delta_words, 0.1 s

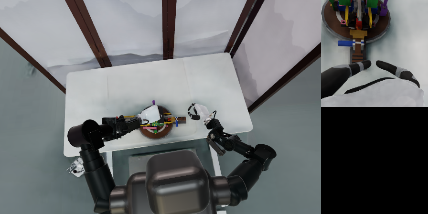R 151 1140 409, -72 68 12, 0 -17 99, 8, tips -28 136 181, -34 162 188, -34 130 137, -57 133 135, -75 133 133. L -53 1082 366, -1 96 27, 100 -2 9, 26, tips 47 129 181, 54 170 190, 48 129 136, 70 130 131, 89 132 128. Camera 1244, -1 93 36, 100 2 0

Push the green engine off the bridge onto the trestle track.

R right 0 tipaway 0 close 1t500500500i500500500 L left 17 down 1 tipaway 0 open 5t500500500i500500500r500500500
